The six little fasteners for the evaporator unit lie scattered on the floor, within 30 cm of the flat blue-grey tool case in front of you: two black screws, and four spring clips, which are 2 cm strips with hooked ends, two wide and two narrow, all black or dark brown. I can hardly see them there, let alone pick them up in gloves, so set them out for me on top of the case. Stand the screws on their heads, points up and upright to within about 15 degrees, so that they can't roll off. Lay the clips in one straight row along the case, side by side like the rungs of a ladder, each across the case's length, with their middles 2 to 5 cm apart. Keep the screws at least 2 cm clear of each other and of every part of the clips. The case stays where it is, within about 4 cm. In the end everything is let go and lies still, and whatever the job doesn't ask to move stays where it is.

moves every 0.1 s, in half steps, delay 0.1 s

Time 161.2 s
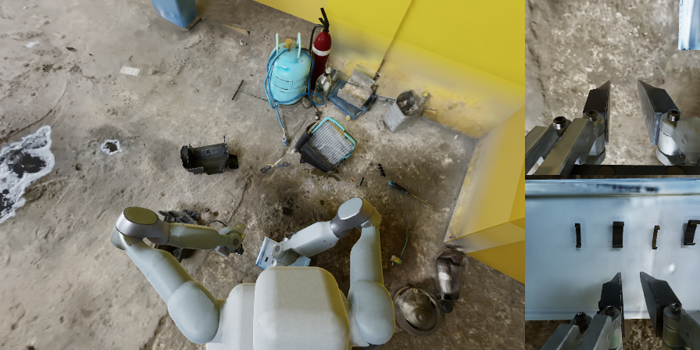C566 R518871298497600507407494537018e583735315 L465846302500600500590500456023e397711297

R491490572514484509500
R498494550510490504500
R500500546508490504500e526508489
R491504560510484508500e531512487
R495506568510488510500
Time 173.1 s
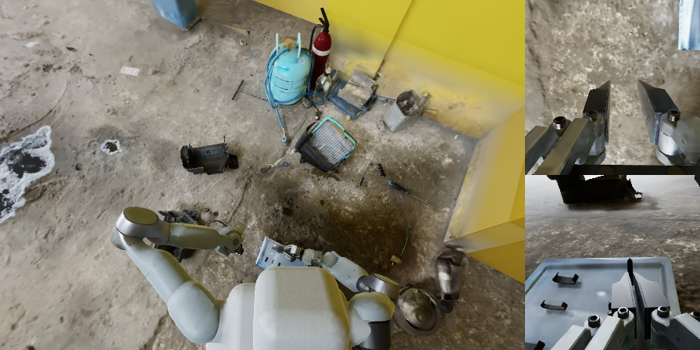C566 R507874311407525526527500596005e606779252 L465846302500600500590500456023e397711297

R500504502e491508482
Re491508480
R502504504
R502506500
R500506498
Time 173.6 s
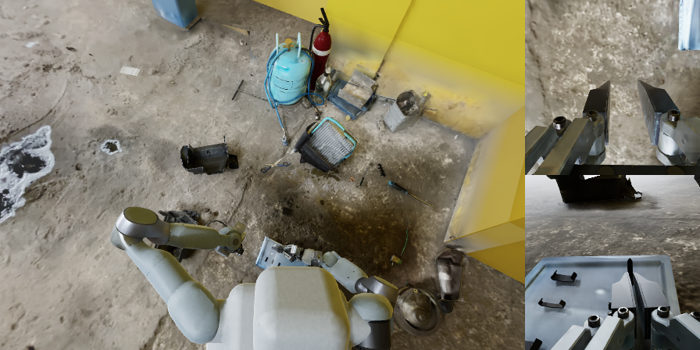C566 R507874311407525526527500596005e604780250 L465846302500600500590500456023e397711297

R500504498
R500500500
hold
hold
hold
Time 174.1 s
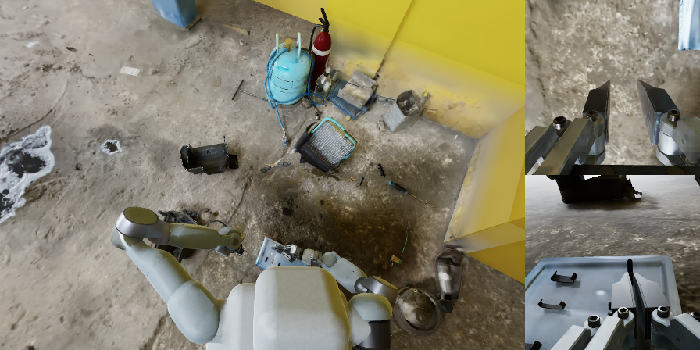C566 R507874311407525526527500596005e604780250 L465846302500600500590500456023e397711297

hold
R502502500500500500517
R502500500500500500517
R502500500500500500512
hold
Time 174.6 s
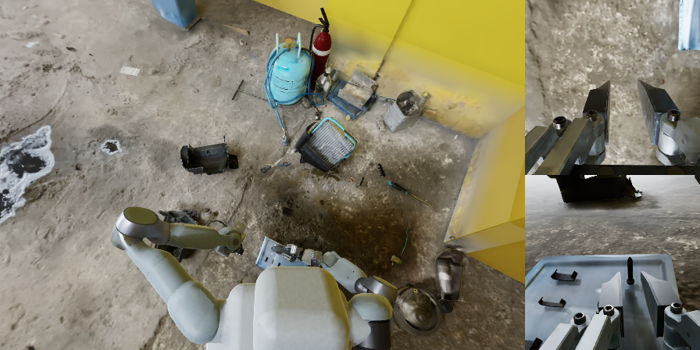C566 R507875311407525526526500596020e604780250 L465846302500600500590500456023e397711297

hold
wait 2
R506490500
R510478498
R520462493
R524450491
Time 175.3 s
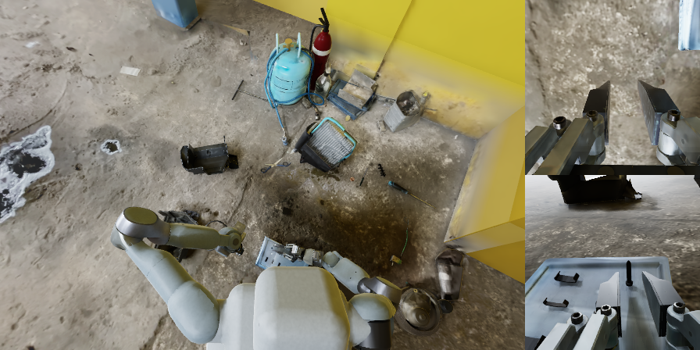C566 R509872310407525525526500597021e608779248 L465846302500600500590500456023e397711297

R520452493e536482462
R512460495e522490463
R504476500
R502492500
hold
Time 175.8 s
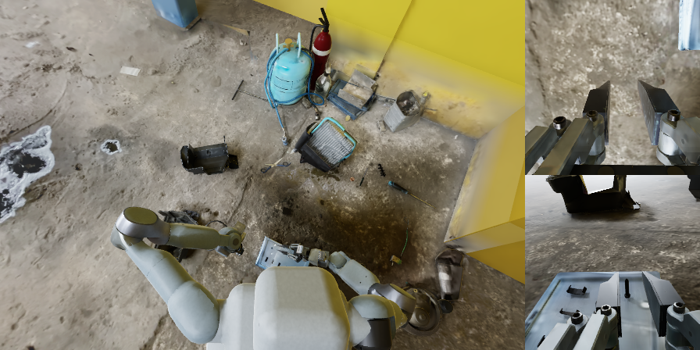C566 R513863310407525526527500596021e615775242 L465846302500600500590500456023e397711297

hold
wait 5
R513494511498512490500
R525488521493522478500
R535482528491524476500
R538480538491524478500
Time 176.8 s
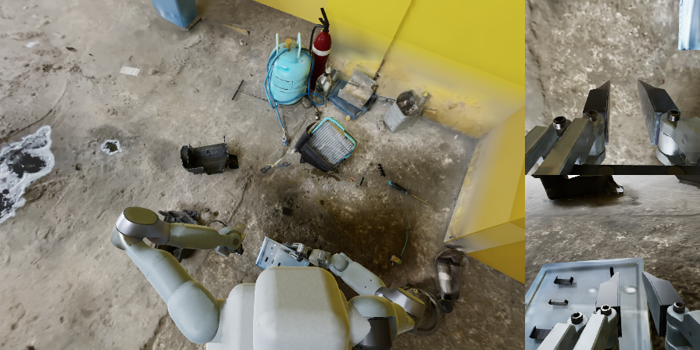C566 R517864312412535533535500594021e620771239 L465846302500600500590500456023e397711297

R546488544491524478500
R548492544489526480500
R548494544487526481500
R548496542485524481500
R550498546485524481500e504496492
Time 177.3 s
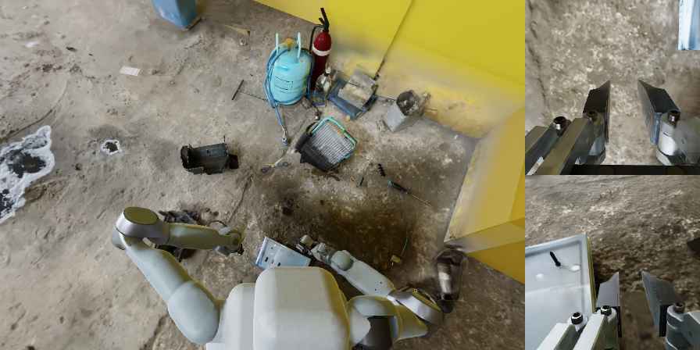C566 R532864324434558547558500582021e628764235 L465846302500600500590500456023e397711297

R550500548485526481500e496504494
R550500548483528483500
R544502546483526485500
R546502552483526485500
R546504552481526485500
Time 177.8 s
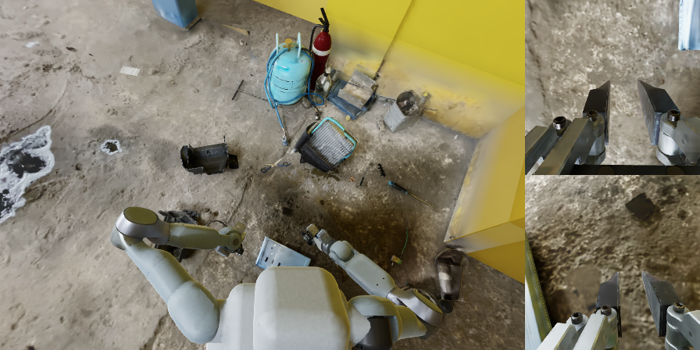C566 R548867334458577548576500565021e628764236 L465846302500600500590500456023e397711297

R546504552481526485500
R548506554481526487500
R550510554479526489500e487504565
R554512554477526489500e515464611
R556516552477524487500
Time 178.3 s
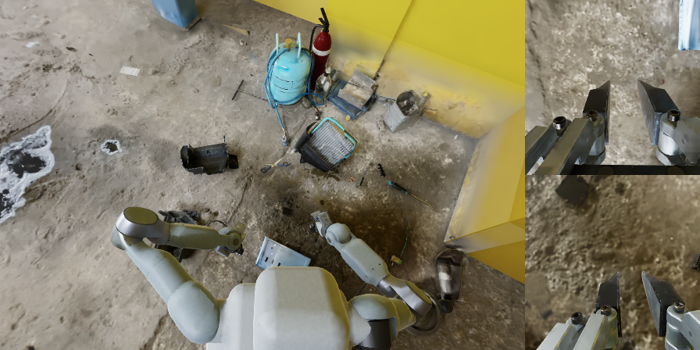C566 R560870345479590538589502545021e623767247 L465846302500600500590500456023e397711297

R560518549479522485500
R539512532488512491500e502460584
R531512529488512491500e493462576
R529516523484516493500
R529512531486514493500
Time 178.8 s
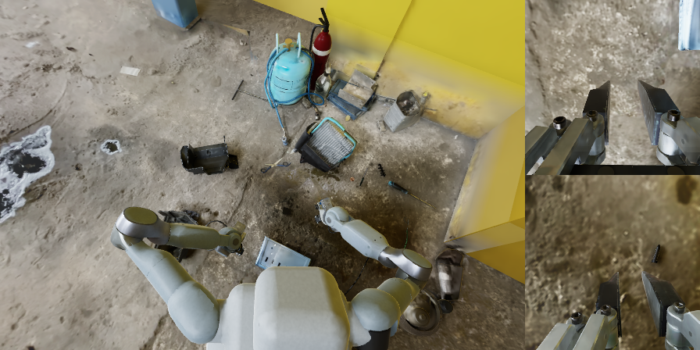C566 R570874352491597525596501528021e625756271 L465846302500600500590500456023e397711297

R525514523486514495500e479468567
R521514517488512495500
R519510517492508494500
R513510511492508496500e480478543
R511508512492508496500e480478543
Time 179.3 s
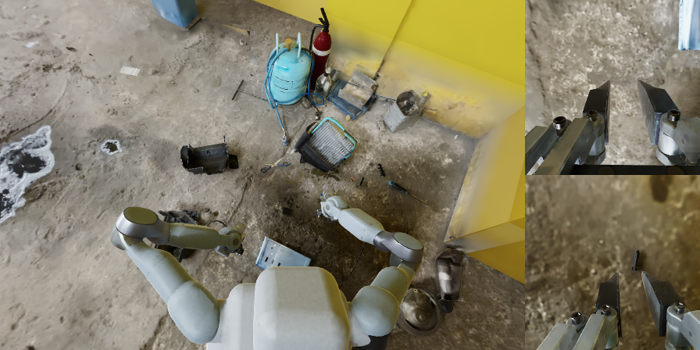C566 R575878356497599514599501517021e620751285 L465846302500600500590500456023e397711297

R511504514496504496500
R508506510488512497500
R504512502478522499500
R507504514488514497500
R519498515498502494500e479476531
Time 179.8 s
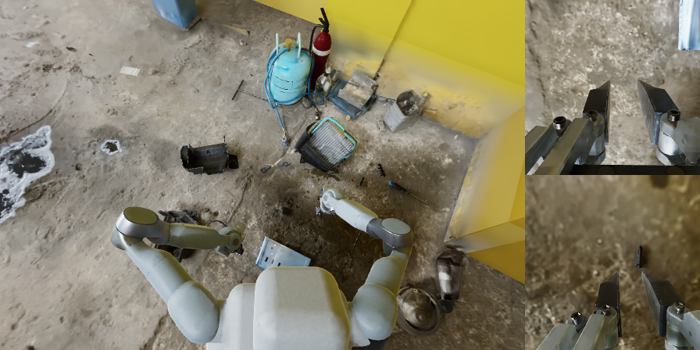C566 R575880356498600502600502505021e613746295 L465846302500600500590500456023e397711297

R510500504e491484516
R500500506
R496498506
R496498504
hold
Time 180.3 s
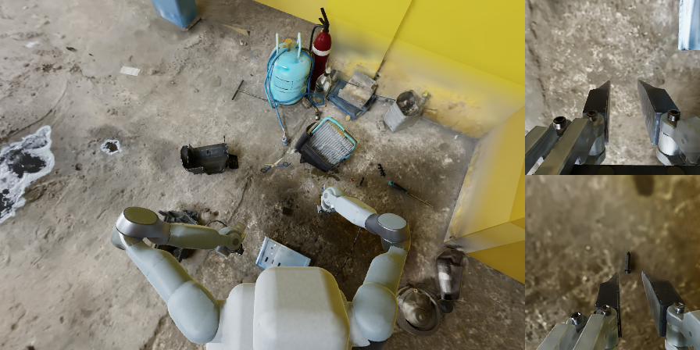C566 R577880357500600501600500505021e611743299 L465846302500600500590500456023e397711297

hold
hold
hold
R500506502500504500500
R500512502
R502514500500504500500
